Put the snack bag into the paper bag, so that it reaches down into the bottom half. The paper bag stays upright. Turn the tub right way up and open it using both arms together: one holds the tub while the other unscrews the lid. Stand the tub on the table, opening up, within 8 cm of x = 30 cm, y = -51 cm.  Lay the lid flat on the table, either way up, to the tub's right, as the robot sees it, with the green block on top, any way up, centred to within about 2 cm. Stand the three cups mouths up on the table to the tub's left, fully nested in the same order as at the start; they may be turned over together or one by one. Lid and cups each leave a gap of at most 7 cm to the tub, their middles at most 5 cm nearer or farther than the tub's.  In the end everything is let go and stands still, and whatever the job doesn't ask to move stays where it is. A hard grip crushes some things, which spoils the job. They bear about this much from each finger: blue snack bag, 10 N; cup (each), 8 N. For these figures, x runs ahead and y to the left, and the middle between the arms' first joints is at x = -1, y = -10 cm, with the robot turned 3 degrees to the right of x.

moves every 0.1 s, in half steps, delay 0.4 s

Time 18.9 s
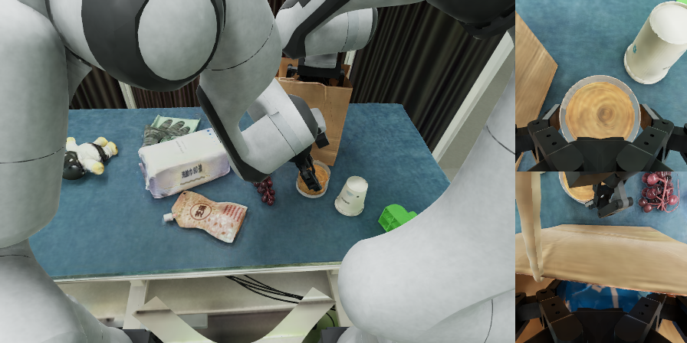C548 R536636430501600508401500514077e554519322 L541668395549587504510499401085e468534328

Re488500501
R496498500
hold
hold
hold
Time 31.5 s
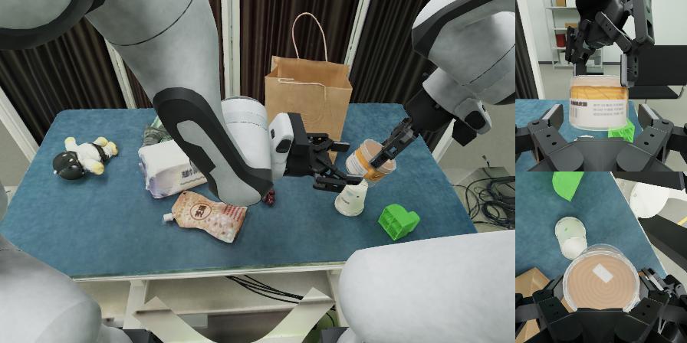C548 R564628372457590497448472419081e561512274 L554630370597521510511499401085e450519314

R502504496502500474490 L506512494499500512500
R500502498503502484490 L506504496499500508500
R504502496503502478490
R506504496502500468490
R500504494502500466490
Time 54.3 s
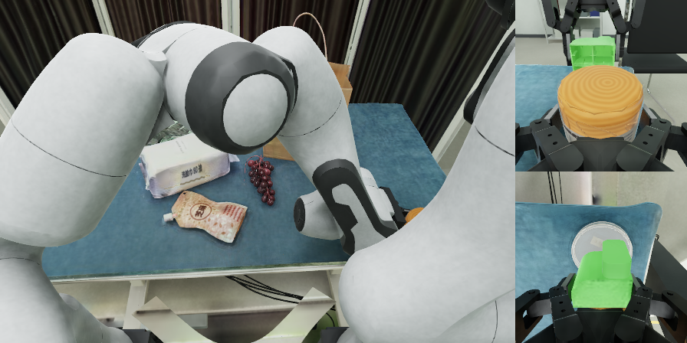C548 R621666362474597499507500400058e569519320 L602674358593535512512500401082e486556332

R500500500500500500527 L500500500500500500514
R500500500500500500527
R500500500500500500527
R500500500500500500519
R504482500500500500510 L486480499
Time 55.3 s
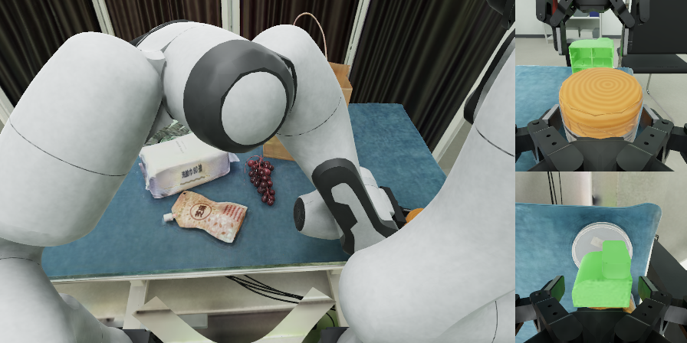C548 R621665362474597499507500400085e569518319 L601671358593535511512500401085e485554331

R502476500 L484454497
R502474498 L480446499
R502466502 L476428500
R502474500 L482448499
R492472501 L464464498498502504500
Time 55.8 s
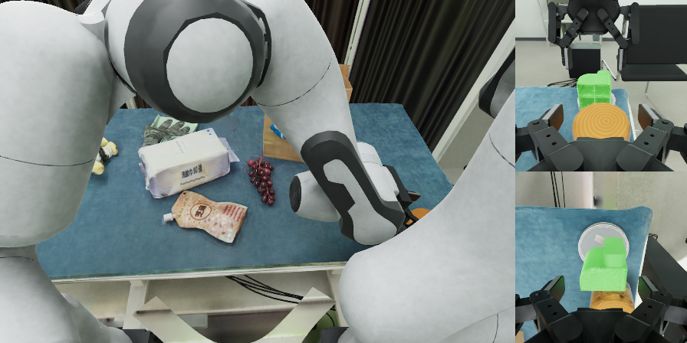C548 R623657363474597499507501400085e569516311 L598655357593535512512500401085e478541327

R482464505 L446468498498502506500
R463460512498500502500 L428458503500502506500
R455470511 L430464499500502506500
R449490511498498502500 L432484496498502506500
R445496514 L432484502498500506500
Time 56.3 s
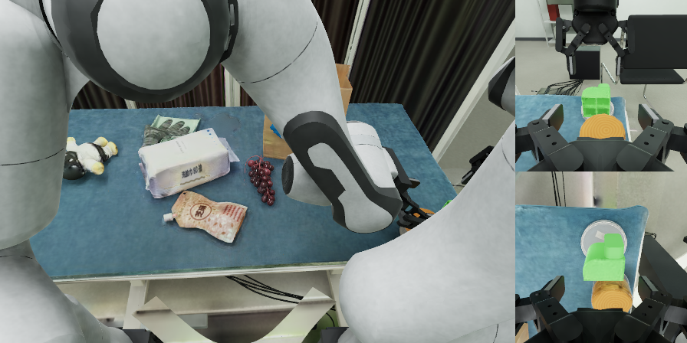C548 R623650364474597499507501400085e570514304 L591643358593536511512500401085e471532322

R445498512500500502500 L430476501498500506500
R447496513 L432476498498502506500
R447496513500500502500 L432480500498502506500
R447496515 L432480502498502506500
R445498512500500502500 L432478500500502506500
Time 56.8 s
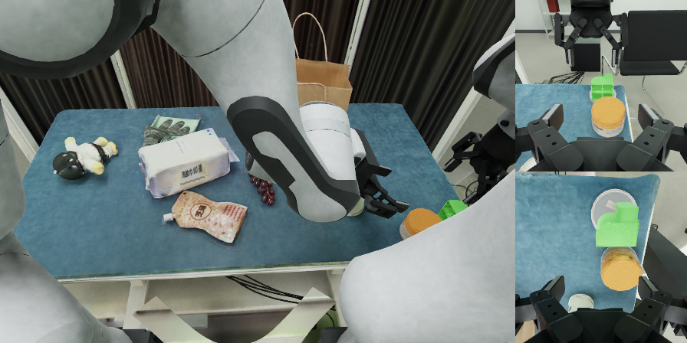C548 R610645367472596498508500400085e569512295 L573635359590542510511500401085e459522313

R445498514 L432478500500502506500
R445498514500500504500 L432480500498502504500
R445496514 L432480502498502504500
R447500513 L430478501498502506500
R447500513500502502500 L432478498498500506500
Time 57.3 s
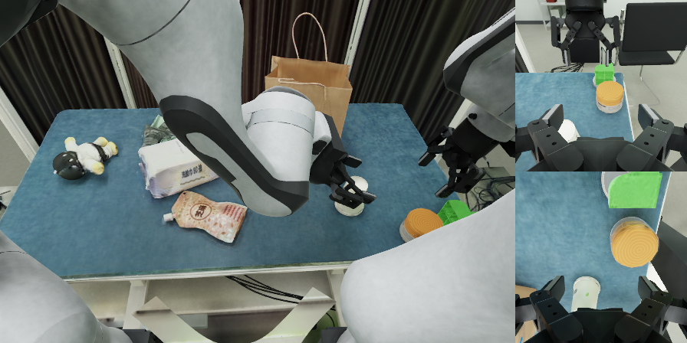C548 R596644371471596498508500400085e568512291 L556630359588548509509501400085e449515302

R447506511 L432478498498502506500
R449506511502500504500 L432480500498502506500
R451510509 L432478502498502506500
R458510505 L440480500
R472508502 L460488495498500502500
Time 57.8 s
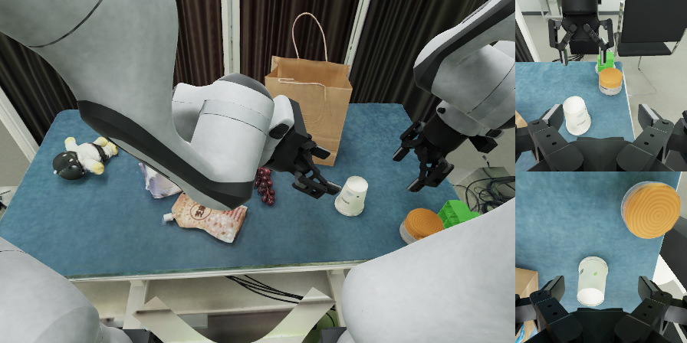C548 R583644375469595497507500400085e567511290 L538625360585553507508500400085e440511289

R474508502 L468490498498500502500
R476508504 L472490498
R474510504498500502500 L470488500498500502500
R480508503 L476492496
R486506503 L492496497
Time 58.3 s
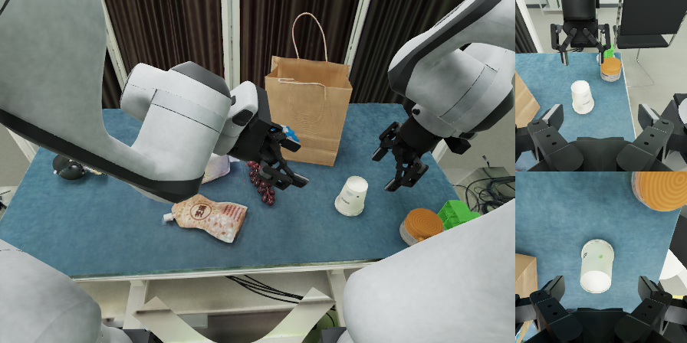C548 R572646377467595498507500400085e565511291 L524621361583556506507500400085e433511279

R486504503
R484506501
R486506501
R486506501
R488504501500500502500
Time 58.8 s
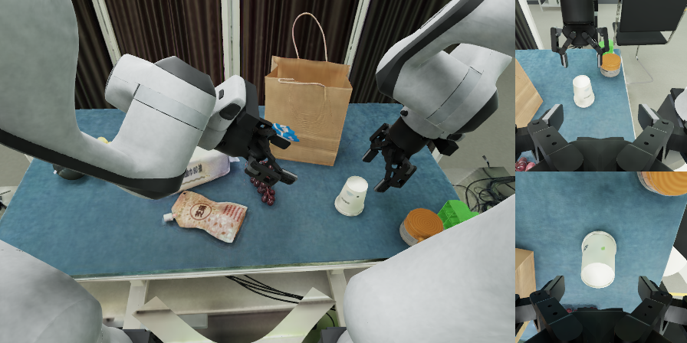C548 R567648377467594497507500400085e564511293 L519620361582558506507500400085e431511275

R492504499
hold
hold
hold
R498506500499500508474
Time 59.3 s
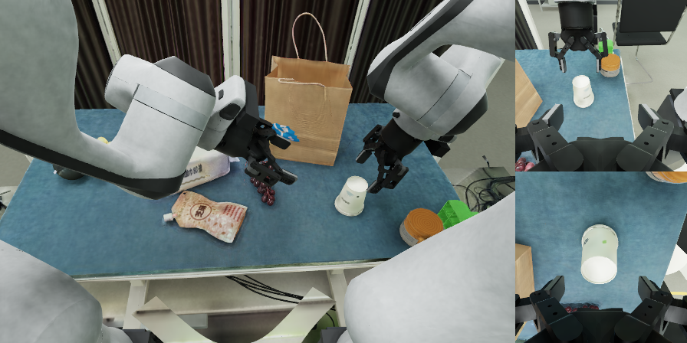C548 R564649377466594497507500400085e564511294 L519620361582557505507499400085e431511275

R496512502499500514474
R494524504498500526477
R490528505498498532487
R490532505500498536500
R492532505498500534500
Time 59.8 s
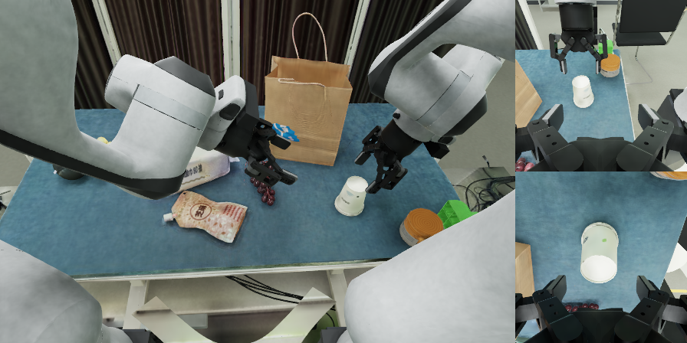C548 R563650377463593497507500400077e563512297 L519620361582557505507499400085e431511275

R494518504499500520500
R498516504499500512500
R492512503501500510500
R494520502499500512500
R500520502499500508500
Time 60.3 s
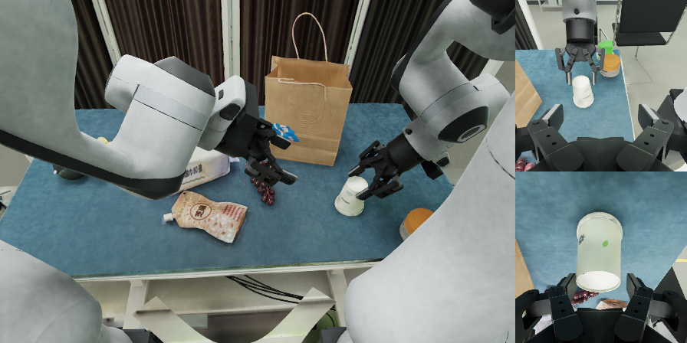C548 R561658377439579495507500400059e560516315 L519620361582557505507499400085e431511275

R496510506
R496508502
R496512500500500502500
R498516500
R500512502500500504500
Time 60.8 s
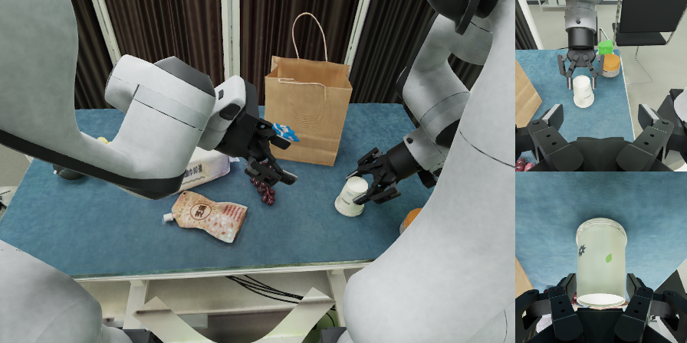C548 R560662378433574496507500400059e558520324 L519620361582557505507499400085e431511275

R500504502
hold
hold
R496498500
hold
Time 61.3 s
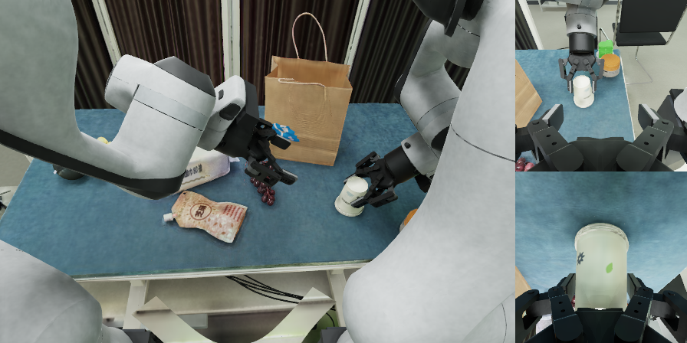C548 R560666378432573496507500400059e558521327 L519620361582557505507499400085e431511275

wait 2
R500502500
R500504500
R500508500
R500510500
R502512502
R502510502
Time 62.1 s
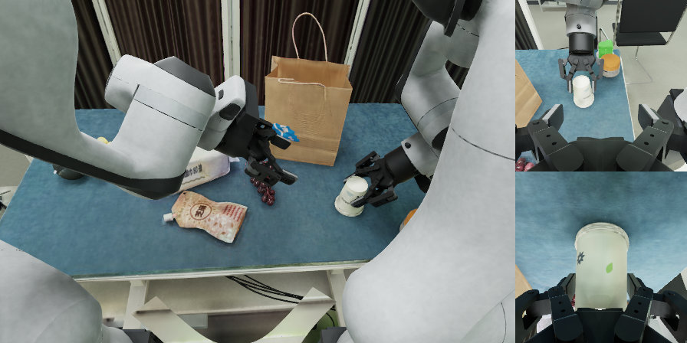C548 R560665378432573496507500400059e558522328 L519620361582557505507499400085e431511275

R502510502
R500510502
R500512502
R502514502
R502514502
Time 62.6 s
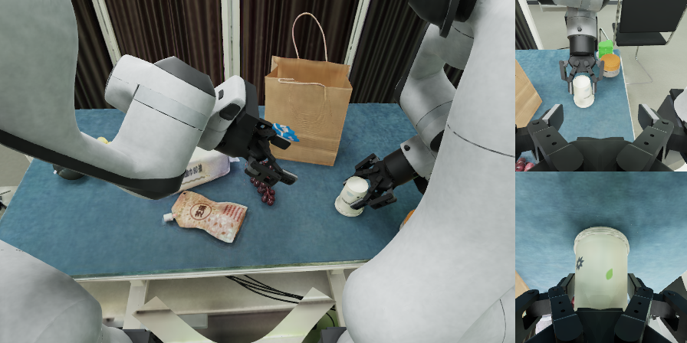C548 R560667378431573496507500400059e558523329 L519620361582557505507499400085e431511275

R502514502
R500500500
R500500500500500500500
hold
hold
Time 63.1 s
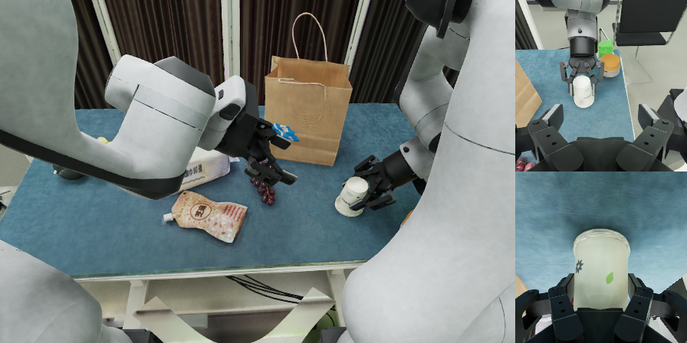C548 R559668378431572496507500400059e558523330 L519620361582557505507499400085e431511275

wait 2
R500498500500500496500 L480496503500500506500
R500492500501498492500 L458494503499500510500
R498490500499498484500 L440488504499500514500
R498490498499500478500 L436488502499502514500
R498492498502500470500 L436488502497502516500
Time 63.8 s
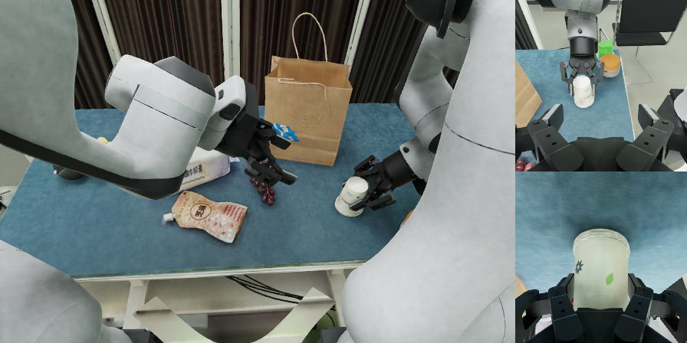C548 R559668378431572496507500400059e558523330 L518620361581558505507499400085e430511274

R498492496502500464500 L434488504497500514500
R498492496503500460500 L434490502499500516500
R498494496503500460500 L434490502499500516500
R500498496502500462500 L436490502497500516500
R500498496502500462500 L434490504497500514500
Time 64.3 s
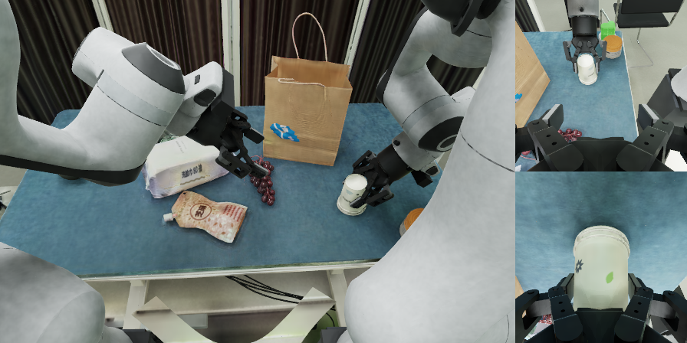C548 R560666378446584496507500400059e556518321 L503617363574567505507500400085e427513265

R500498496503502460500 L434492502497502516500
R500500496503502460500 L434490502497500516500
R502502498503500460500 L434488504497500516500
R506502498503500460500 L434488504499500516500
R506502500503500458500 L434490504497500516500
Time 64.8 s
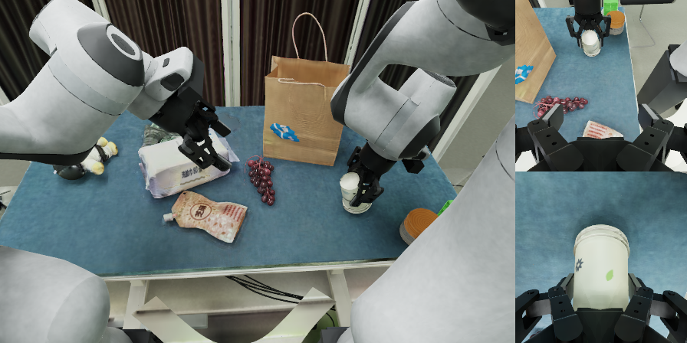C548 R560665378479598498507500400059e555514311 L486615364564577505507500400085e427516256

R504504500505500456500 L434488504497500516500
R504506500505500452500 L434488504497500516500
R506508504505500454500 L438488502499500516500
R506504506504500470500 L462494500499500510500
R502506504504502476500 L468496500497498508500
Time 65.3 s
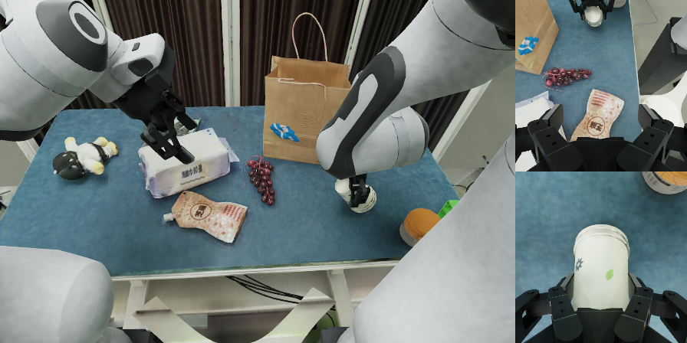C548 R560666377512599500507499400059e555514309 L470613366553585504507500400085e430518251

R506506500502502474500 L466496500497500508500
R502508502502500474500 L464494502497500508500
R492512505503500484500 L482496501
R500512502503500490500 L496502500
R494512500500500504500
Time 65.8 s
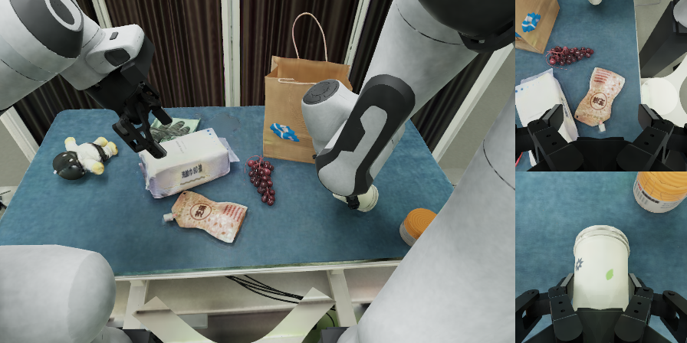C548 R562667377541591502507499400059e549515313 L458611366545589503507500400085e433518250

R486510499499500516500
R486508501498500532500
R492508495498500538500
R492504495497500542500
R492504495495500540500
